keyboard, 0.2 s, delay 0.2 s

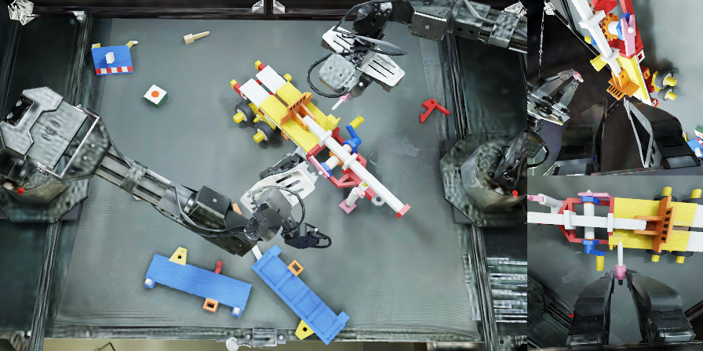R 160 816 474, -16 97 -20, -75 1 67, 12. L 60 827 353, 40 47 79, -66 74 -10, 20. Camera 993, 0 93 35, 100 0 0

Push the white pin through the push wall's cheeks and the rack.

R> a1 f13 w6 e1 x12 L> x1
